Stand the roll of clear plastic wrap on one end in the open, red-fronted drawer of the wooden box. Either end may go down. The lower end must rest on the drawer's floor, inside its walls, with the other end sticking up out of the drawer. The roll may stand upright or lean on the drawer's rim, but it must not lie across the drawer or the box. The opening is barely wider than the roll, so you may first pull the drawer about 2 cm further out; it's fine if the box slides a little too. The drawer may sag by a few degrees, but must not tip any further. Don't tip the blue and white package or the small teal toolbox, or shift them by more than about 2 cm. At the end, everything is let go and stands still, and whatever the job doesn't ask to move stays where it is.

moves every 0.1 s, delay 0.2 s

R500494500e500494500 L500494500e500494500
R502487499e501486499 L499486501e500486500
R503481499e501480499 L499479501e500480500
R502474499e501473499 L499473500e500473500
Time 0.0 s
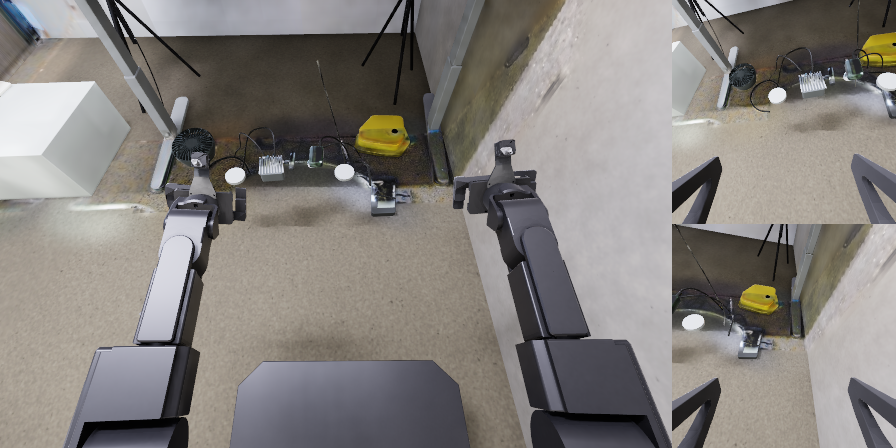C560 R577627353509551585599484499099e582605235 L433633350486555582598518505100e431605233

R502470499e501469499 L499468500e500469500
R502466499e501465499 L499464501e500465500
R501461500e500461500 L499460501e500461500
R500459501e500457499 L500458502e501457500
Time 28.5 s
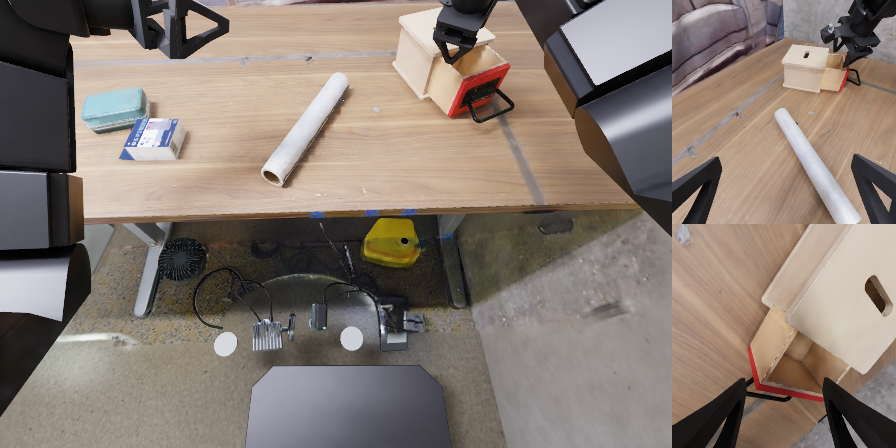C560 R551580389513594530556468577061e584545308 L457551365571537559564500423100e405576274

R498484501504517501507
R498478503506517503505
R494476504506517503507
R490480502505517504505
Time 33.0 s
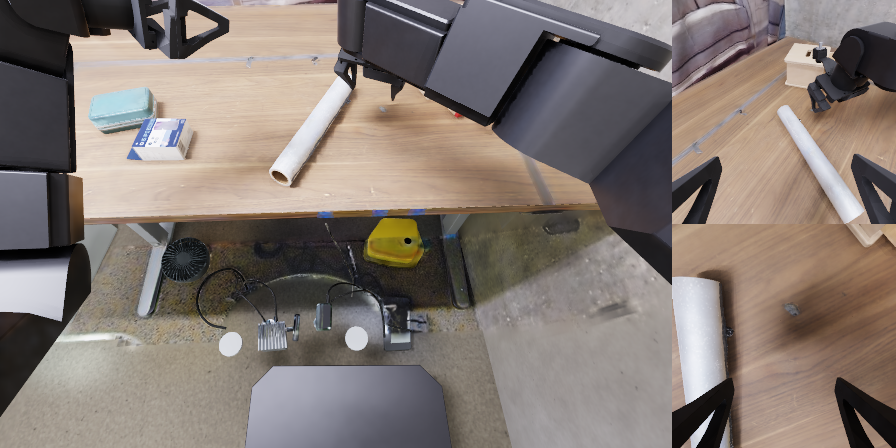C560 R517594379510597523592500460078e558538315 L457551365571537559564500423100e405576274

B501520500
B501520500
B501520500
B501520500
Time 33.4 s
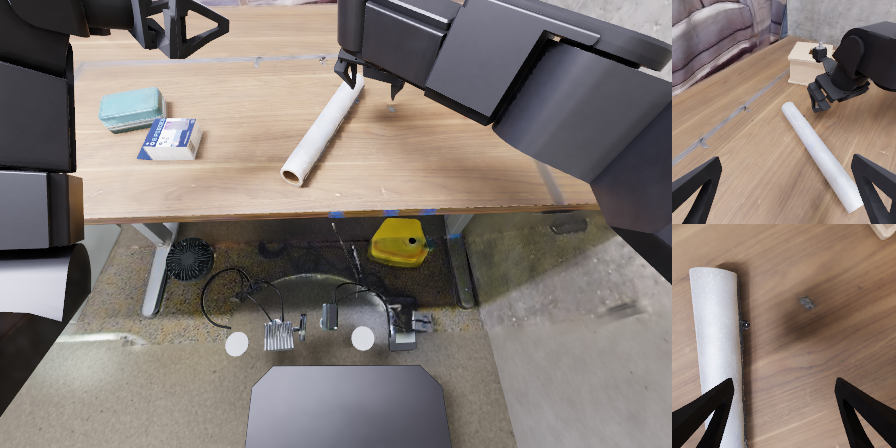C560 R517594379510597523592500460078e558538315 L457551365571537559564500423100e405576274

B501520500
B501520500
B501520500
B501520500
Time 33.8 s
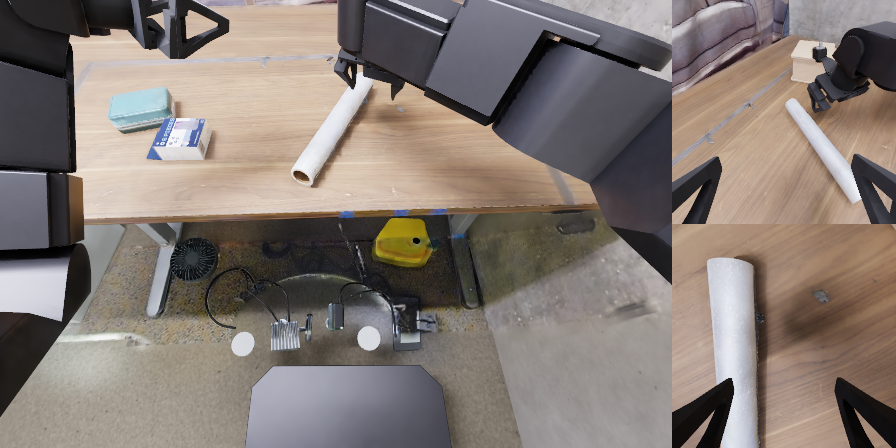C560 R517594379510597523592500460078e558538315 L457551365571537559564500423100e405576274

B501520500
B501521500
B501521500
B501521500
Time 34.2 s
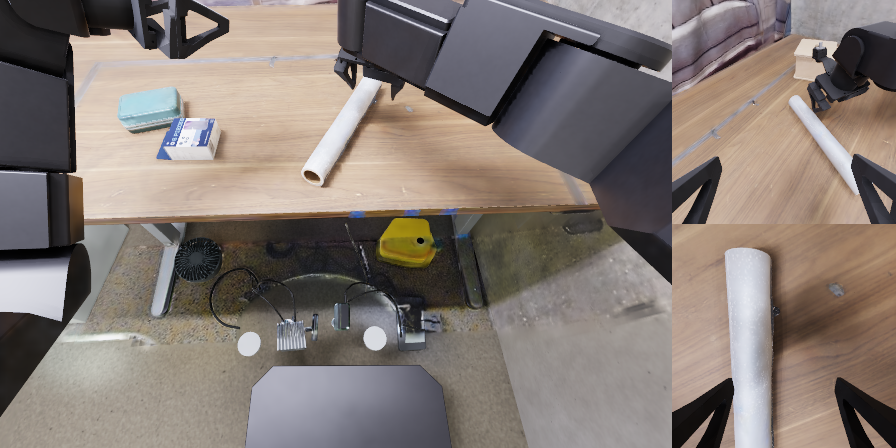C560 R517594379510597523592500460078e558538315 L457551365571537559564500423100e405576274

B501520500
B501520500
B501520500
B501515500
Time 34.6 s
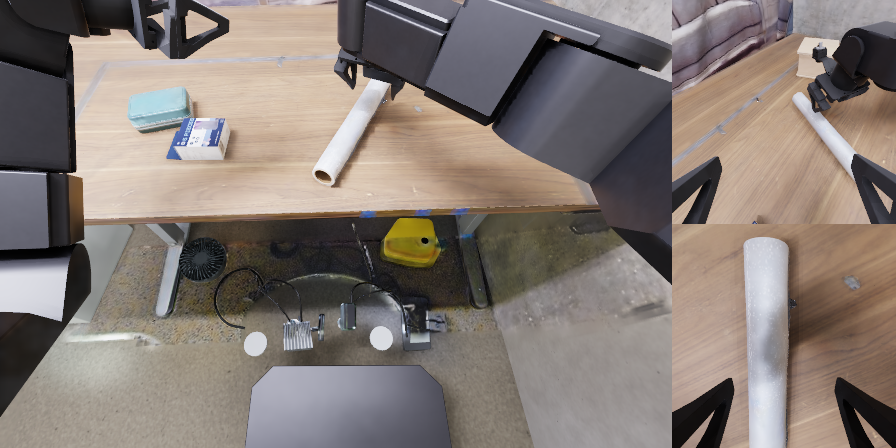C560 R517594379510597523592500460078e558538315 L457551365571537559564500423100e406576274

B501510500
B501506500
hold
hold
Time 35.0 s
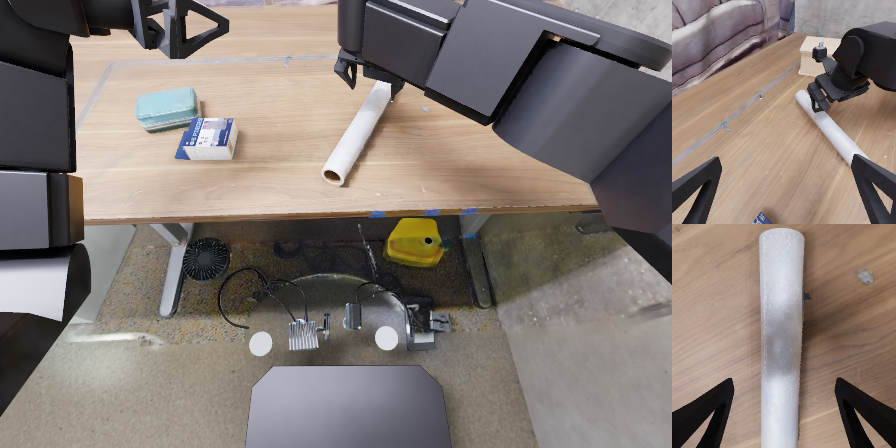C560 R517594379510597523592500460078e558538315 L457551365571537559564500423100e406576274

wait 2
R500509500
R500518501501501500500
R501527499
R497535494497501501500
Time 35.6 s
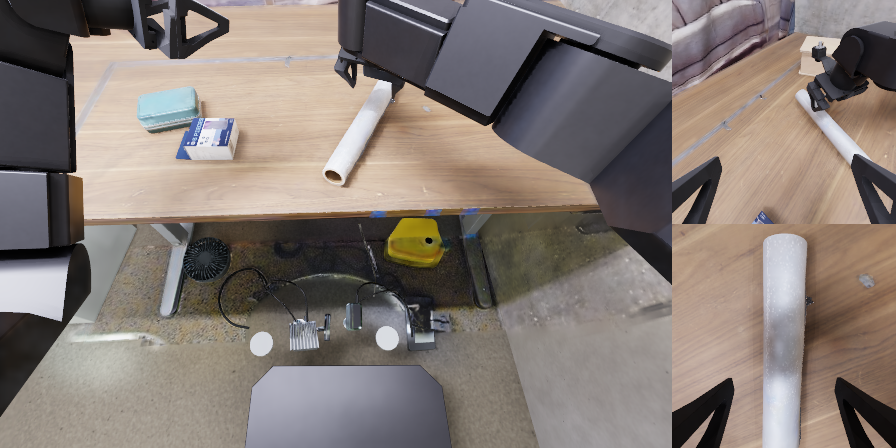C560 R518593381511596526591501459078e557540314 L457551365571537559564500423100e405576274

R497533493496501500500
R497525495497501500500
R498517496
R498516495498500501496
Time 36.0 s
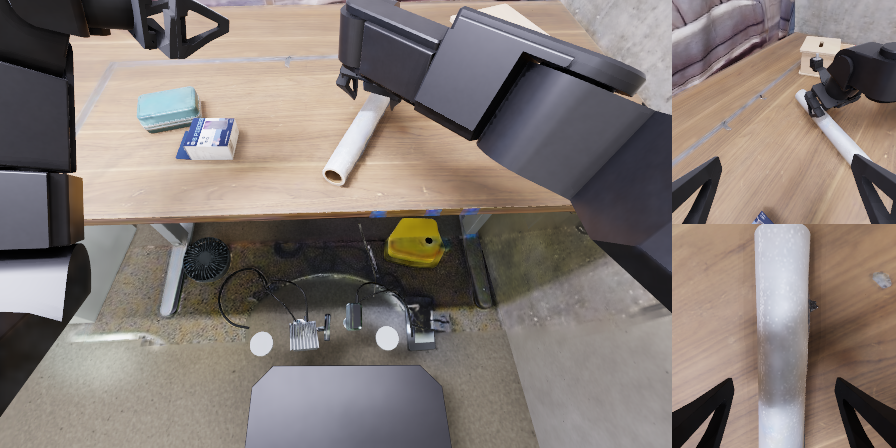C560 R518602382512596525591500459078e555544313 L457551365571537559564500423100e405576274

R497518494
R497518493
R496518493
R496517494
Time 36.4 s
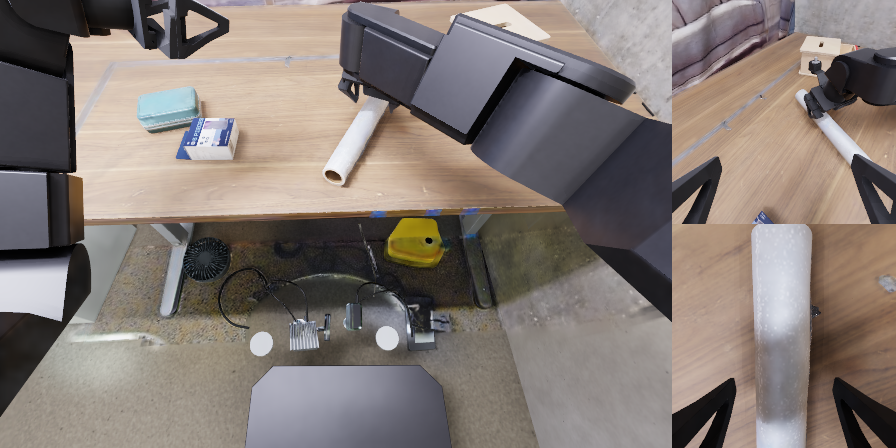C560 R519605382512596526591500459075e554545313 L457551365571537559564500423100e405576274

R497517494
R496515493
R496512492
R496510493
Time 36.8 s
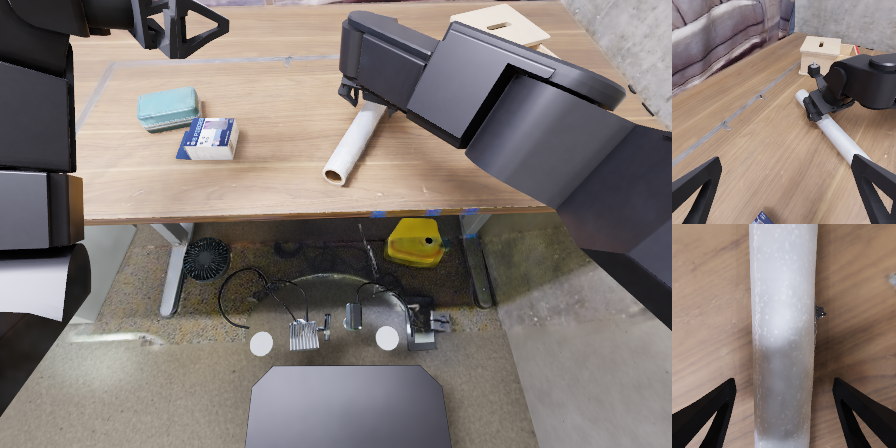C560 R519607382512596526591500459075e553546312 L457551365571537559564500423100e405576274

R496509494
R496509493
R496509493
R496507494
R497503497
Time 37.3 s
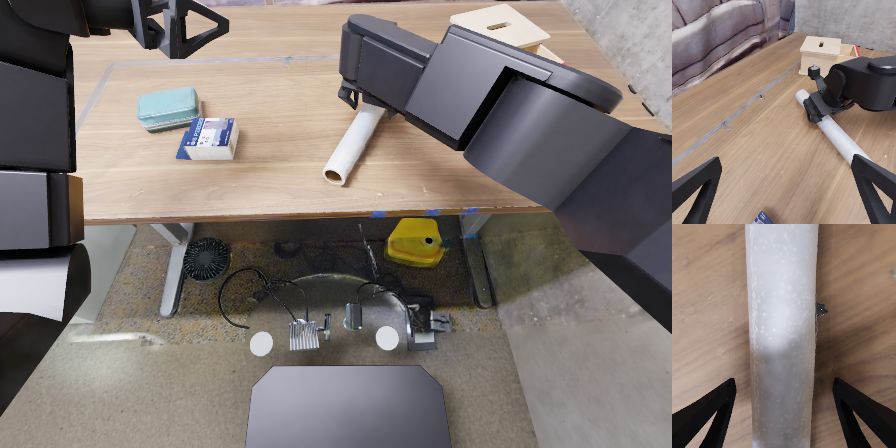C560 R519609381511596525591500459075e553547312 L457551365571537559564500423100e405576274

hold
hold
hold
R500499500500501500460
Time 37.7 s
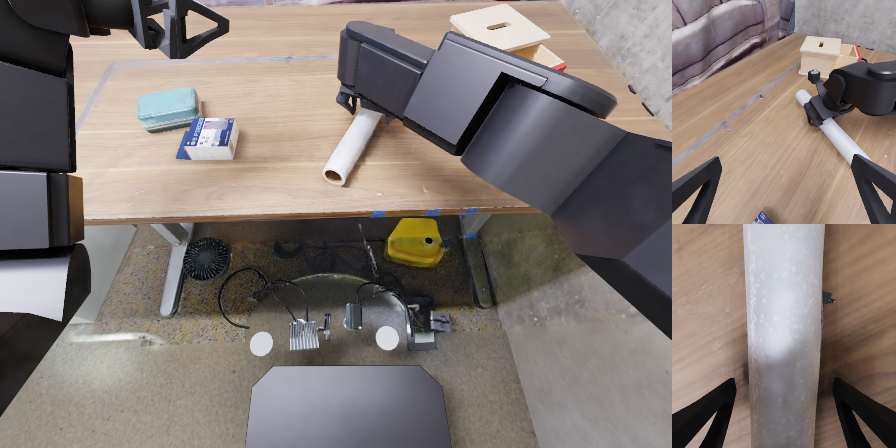C560 R518610381511597524591500459075e553548312 L457551365571537559564500423100e405576274

R500499500500501500460
R500499500500500500460
R501499500500500500460
R501499500500500500460
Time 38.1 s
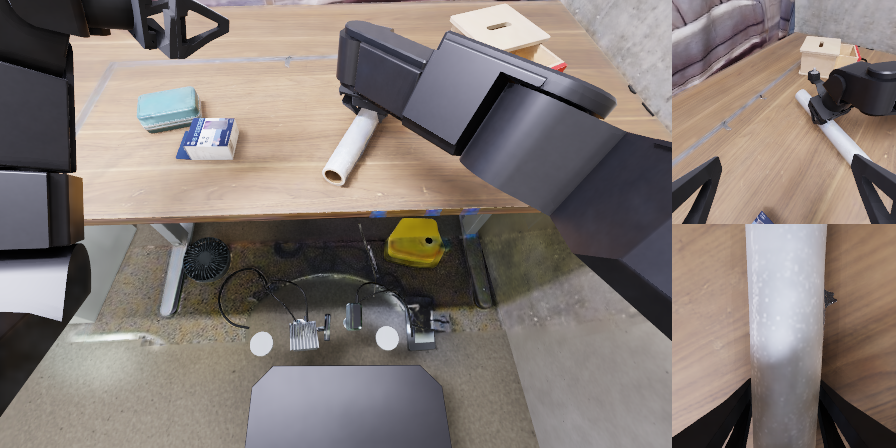C560 R517610381511596524591500459046e553548312 L457551365571537559564500423100e405576274

R501499500500500500460
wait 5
R500486500503499499490
R500472501506498499490
R505456508512495499490
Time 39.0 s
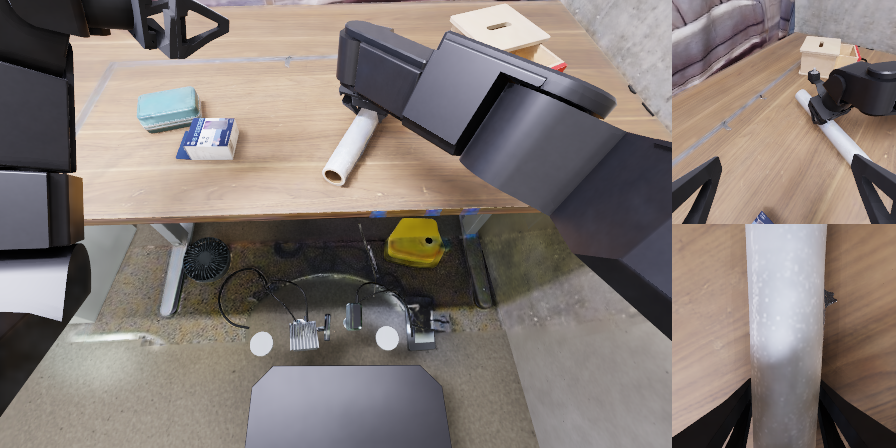C560 R517610380511597523591500458046e555548312 L457551365571537559564500423100e405576274

R511447512516494499490
R517441517520493498490
R519440520522493498490
R518443518521493499490
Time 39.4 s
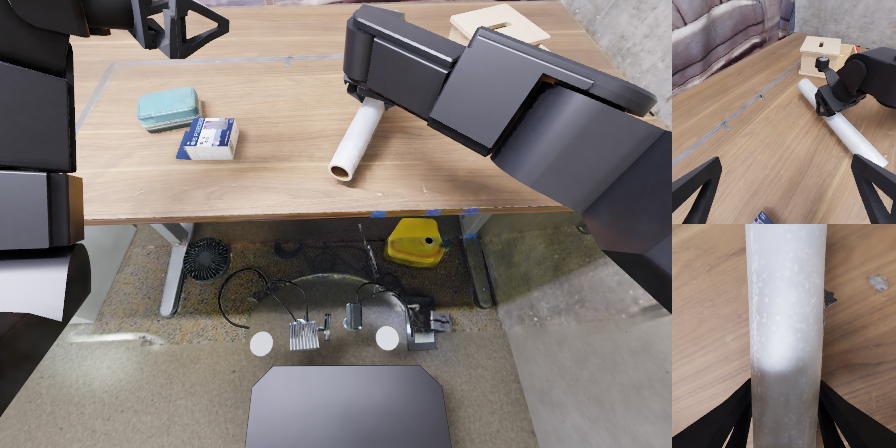C560 R521596381510591539593505464046e564547312 L457551365571537559564500423100e405576274

R519445516520493499490
R521443517521493499490
R522442517521494499490e531497492
R524444515521494499490e530499490
